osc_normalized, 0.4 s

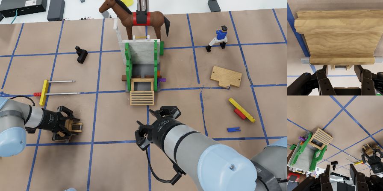R 332 -4 269, 53 41 -75, -67 74 -7, 43. L 380 310 16, 0 -49 -87, 100 -1 0, 57. Camera 175 -20 791, 40 4 -91, -2 -100 -5

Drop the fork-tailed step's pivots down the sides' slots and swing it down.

[0.000, 0.000, 0.000, 0.000, 0.000, 0.000, 0.00, 0.002, -0.001, 0.002, 0.000, 0.000, 0.000, 0.62]
